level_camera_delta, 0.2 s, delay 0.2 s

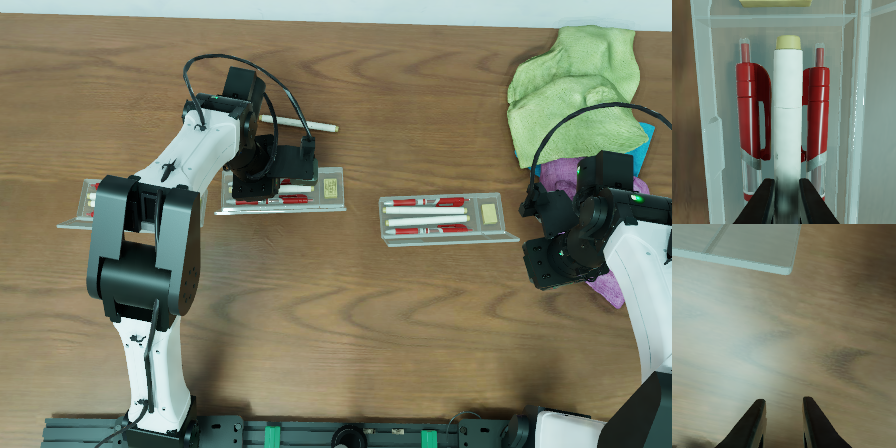R 317 816 202, -6 100 1, 97 6 22, 17. L -89 894 367, 26 97 2, 1 1 -100, 12. Camera 930, 2 95 32, 100 -2 0

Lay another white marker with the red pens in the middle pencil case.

R500500500500500500499 L501515501498500501488
